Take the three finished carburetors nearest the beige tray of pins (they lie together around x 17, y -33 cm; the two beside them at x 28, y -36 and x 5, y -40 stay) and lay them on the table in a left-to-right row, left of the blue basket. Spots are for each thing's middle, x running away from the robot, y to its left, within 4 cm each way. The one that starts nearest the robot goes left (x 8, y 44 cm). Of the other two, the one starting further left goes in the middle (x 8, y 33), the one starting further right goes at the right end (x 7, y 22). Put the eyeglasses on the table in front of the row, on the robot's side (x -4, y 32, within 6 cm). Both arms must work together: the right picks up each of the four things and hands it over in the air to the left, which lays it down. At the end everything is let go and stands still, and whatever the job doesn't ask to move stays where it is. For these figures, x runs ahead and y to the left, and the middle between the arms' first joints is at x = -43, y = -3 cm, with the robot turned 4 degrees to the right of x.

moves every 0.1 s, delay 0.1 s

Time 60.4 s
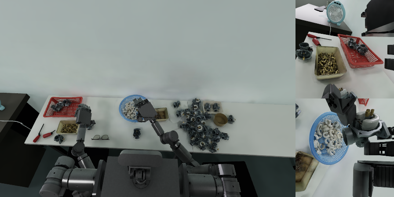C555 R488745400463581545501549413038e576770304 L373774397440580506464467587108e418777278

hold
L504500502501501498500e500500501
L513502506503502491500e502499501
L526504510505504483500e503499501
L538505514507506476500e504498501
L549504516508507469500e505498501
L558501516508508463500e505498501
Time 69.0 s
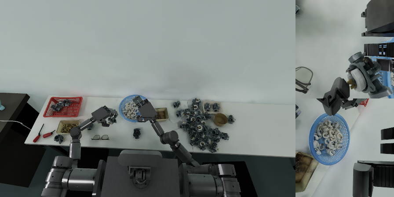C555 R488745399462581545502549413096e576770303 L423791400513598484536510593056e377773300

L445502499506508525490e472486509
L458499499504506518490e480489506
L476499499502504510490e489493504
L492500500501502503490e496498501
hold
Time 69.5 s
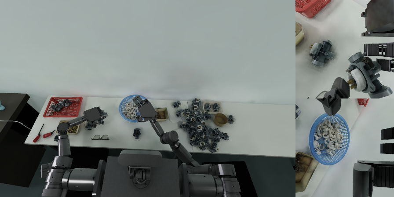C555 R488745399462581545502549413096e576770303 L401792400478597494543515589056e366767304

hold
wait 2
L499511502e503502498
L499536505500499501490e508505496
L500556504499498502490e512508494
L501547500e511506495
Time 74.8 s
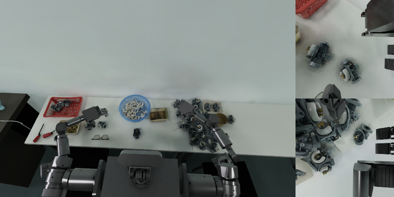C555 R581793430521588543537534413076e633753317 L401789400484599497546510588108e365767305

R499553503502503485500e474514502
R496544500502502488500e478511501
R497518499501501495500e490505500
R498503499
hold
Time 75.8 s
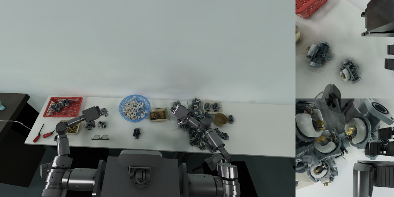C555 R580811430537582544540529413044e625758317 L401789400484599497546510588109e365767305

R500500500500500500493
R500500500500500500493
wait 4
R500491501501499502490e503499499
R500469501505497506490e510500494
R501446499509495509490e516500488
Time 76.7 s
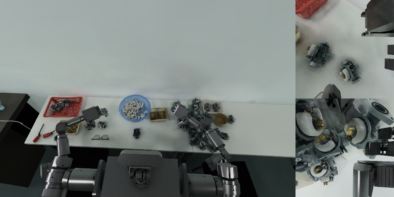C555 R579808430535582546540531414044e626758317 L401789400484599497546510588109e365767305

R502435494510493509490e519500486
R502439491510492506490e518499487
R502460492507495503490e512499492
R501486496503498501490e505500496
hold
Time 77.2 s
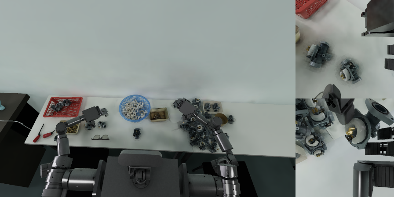C555 R580780428520576561543549425043e633757311 L401789400484599497546510588109e365767305

hold
hold
hold
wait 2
R490502497500499502490e496503499
R464507487499496506490e486511497
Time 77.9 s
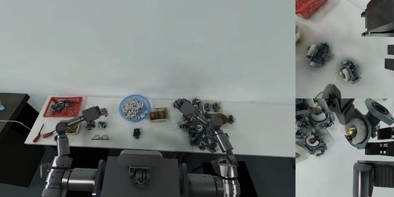C555 R580781428520576562544549425043e632758311 L401789400484599497546510588109e365767305

R433510475499493512490e471520494
R407508464499491518490e458527489
R393498455498491523490e447528485
R391483450498492526490e441526480
R398467450498495527490e437521477
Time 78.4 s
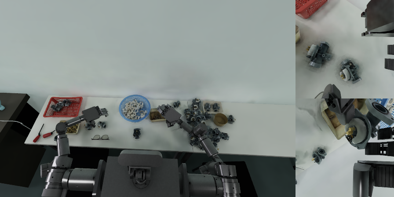C555 R536782412489577563537562430043e613769306 L401789400484599497546510588109e365767305

R412456455498498527490e438514475
R430451463498500526490e442507477
R449451473497501523490e451501480
R466460482497502517490e463498485
R482476491498502510490e478498491
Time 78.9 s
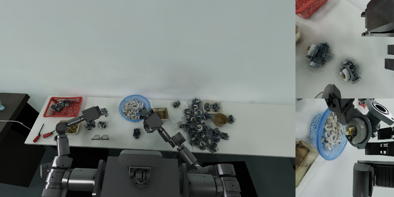C555 R497759394456565562507571430043e584775296 L401789400484599497546510588109e365767305

R494491497499500504490e492499496
hold
hold
hold
hold
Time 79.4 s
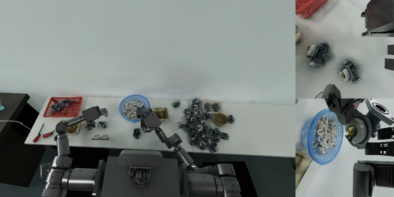C555 R493754392452562562502571430043e579774294 L401789400484599497546510588109e366767304

L503501500499499499500e501501499
L513501500499498496500e505504497
L526501500499497491500e511507494
L538502500497495485500e517511491
L547500500496493480500e523513489
L554496498495492476500e528514486
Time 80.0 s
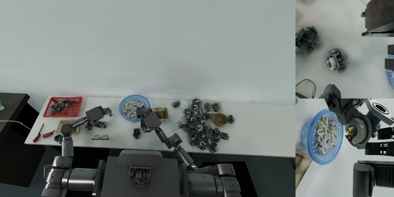C555 R493754392452562562502571430043e579774294 L413790400501600492542507591109e371770301

L559492497492491473500e531514483
L561487497490489470500e535513481
L560482497489487467500e539512478
L555479496486487466500e540509477
L550476496484487464500e541506478
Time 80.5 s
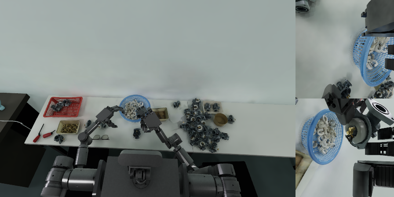C555 R493754392452562562502571430043e579774294 L445783397556580480525506597109e389777291

L544474497483487464500e542502477
L537475498481487463500e542499478
L530477498480488464500e541496479
L525480498479489466500e538493480
L520484499480490469500e535491482
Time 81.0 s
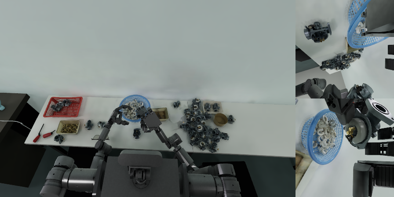C555 R493754392452562562502571430043e579774294 L466770395596517480514531594109e410777278

L516487499481491471500e532490485
L514490498483492474500e528489487
L511494498485494479500e524489490
L509495498488496484500e520491493
L508495498489497483500e516492494
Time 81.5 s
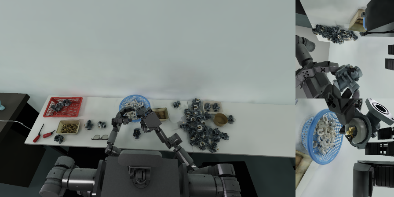C555 R493754392452562562502571430043e579774294 L474764394595468497520553583109e425772271

L504498499494498491500e508496497
Le502499499
hold
hold
hold
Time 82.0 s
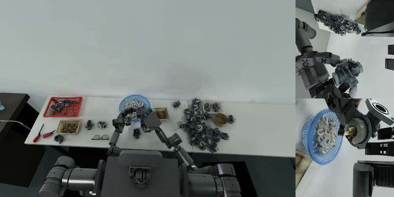C555 R493754392452562562502571430043e579774294 L476763393590457502525556579109e429770269

hold
L510497500499501500500e503498502
L531488498498502499500e512494504
L544478497499503498500e518491506
L535481497e514492505
L514491499e506497502
L502499500
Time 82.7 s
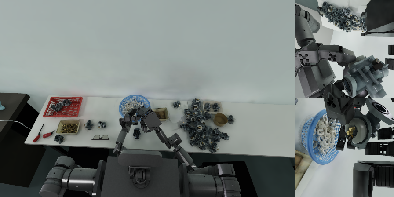C555 R493754392452562562502571430043e579774294 L490756391589455500529557577109e434767270

hold
hold
hold
L500500500500501499460
L500500500500501499460
L500500500500500500478
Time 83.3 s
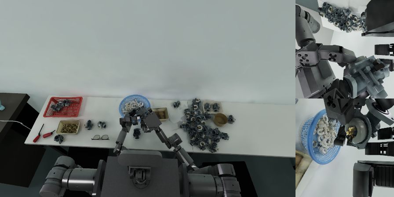C555 R493754392452562562502571430043e579774294 L490756392589454500529557576073e434768271

L500500500500500500476
L500500500500500500490
L500500500500500500490
L500500500500500500490
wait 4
R500500500500500500540
R500500500500500500540
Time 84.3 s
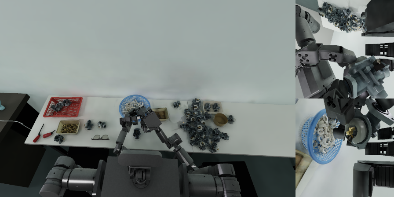C555 R494754393452562562502571430047e579774294 L490756392589455500529558576064e434768271

R500500500500500500540
R500500500500500500536
R500500500500500500524
R500500500500500500508
hold
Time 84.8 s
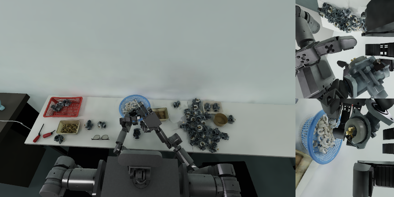C555 R494754393452562562502571430104e579774294 L490757392589455500529558576064e433768271

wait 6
L490511503e488507504
L468529512e466518512
L461529515e462518514
L479512508e481508508
L496501502
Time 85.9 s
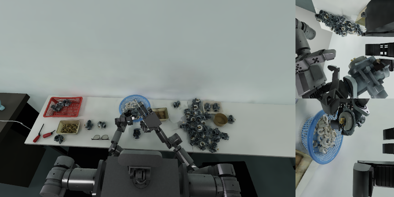C555 R494754393452562562502571430104e579774294 L479766396589455501528558576064e423773275

hold
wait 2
L499499499502500503490e498501500
L495499499507502511490e493503501
L490501498513504522490e487505502
L485502497518504530490e481506502
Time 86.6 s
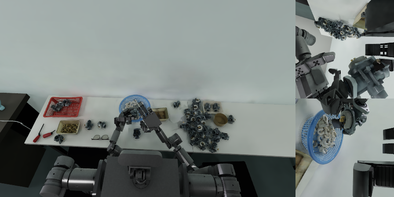C555 R494754393452562562502571430104e579774294 L477766396594467495523555580064e420774276

L482506495522506539490e476507502
L479515494525507549490e472507503
L473519494526508552490e470506503
L468524495525509555490e465505504
L461532497525510561490e464504505
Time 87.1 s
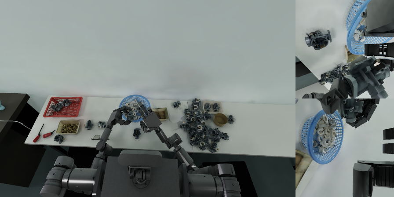C555 R494754393452562562502571430104e579774294 L465773394583554487503520598063e406777278

L453532500523510560490e465502506
L448530502520510557490e467500506
L446524503517510554490e469498506
L448518504514509548490e472497505
L453513505511507539490e477497504
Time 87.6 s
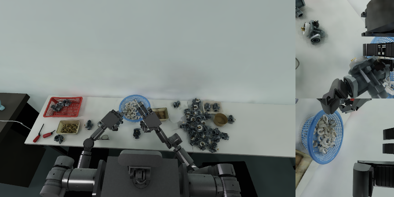C555 R494754393452562562502571430104e579774294 L438788395490598516521487597061e389778281

L464508504507505528494e484497503
L479503502503503516494e490498502
L492501501501501506494e496499501
L499500501501500501504
hold
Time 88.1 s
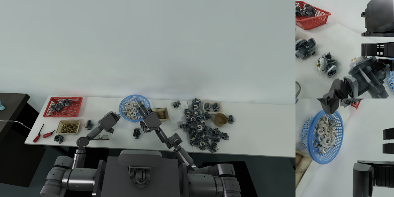C555 R494754393452562562502571430105e579774294 L425790397458587527533486593060e382777283

hold
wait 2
L499511502499500501500e502500500
L499537504496500501500e505501501
L500556503493500501500e508501501
L501547500494499501500e506501501
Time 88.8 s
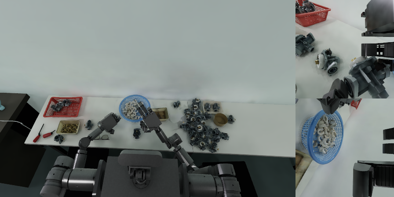C555 R494754393452562562502571430105e579774294 L425801399456586525533490594059e383777283

L501519500e502500500
L501503500
hold
hold
hold
L500500500500500500540
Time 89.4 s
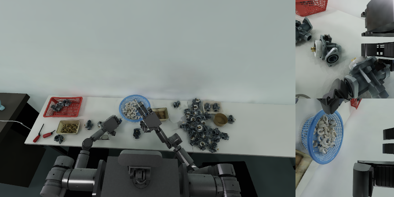C555 R494754393452562562502571430105e579774294 L425810398455587521533494594059e385777283

L500500500500500500540
L500500500500500500540
L500500500500500500524
L500500500500500500509
hold
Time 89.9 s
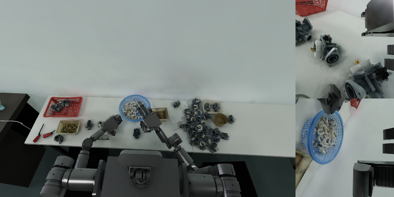C555 R494754393452562562502571430105e579774294 L425810398455587521533494594108e384777283

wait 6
L500487500502500499500e499500498
L499458500507499498500e499501494
L499439496511499497500e499501490
L499452494509500498500e499501491
L500481496503500499500e500500496
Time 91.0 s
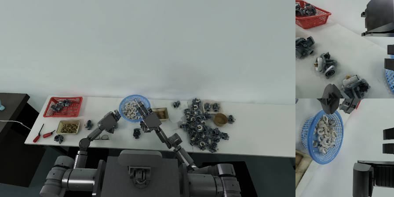C555 R494754393452562562502571430105e579774294 L425790398459586531531481593108e384777281

L500498499
hold
hold
hold
hold
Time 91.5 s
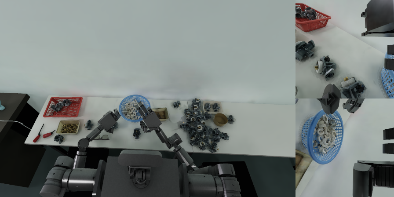C555 R494754393452562562502571430105e579774294 L425787398460586532531480593108e384777280

hold
hold
hold
hold
hold
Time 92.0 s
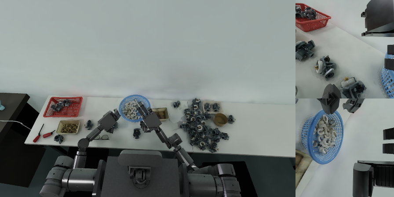C555 R494754393452562562502571430105e579774294 L425787398460586532531480593108e384777280

hold
hold
hold
hold
hold
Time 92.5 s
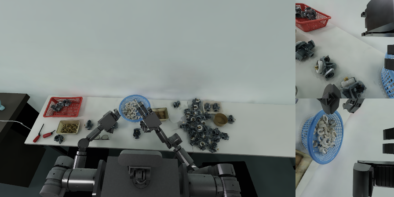C555 R494754393452562562502571430105e579774294 L425787398460586532531480593108e384777280

done
